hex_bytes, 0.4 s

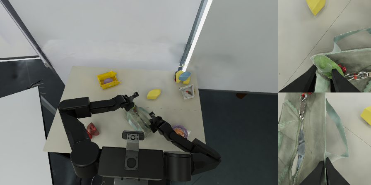R 94 1098 407, -46 69 55, 76 0 65, 3. L -36 1071 522, 41 87 28, 54 2 -84, 20. Camera 1243, 1 86 50, 100 -1 0

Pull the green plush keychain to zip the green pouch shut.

7FA8068067FD7FB802FFF854A558418137F47E1D72
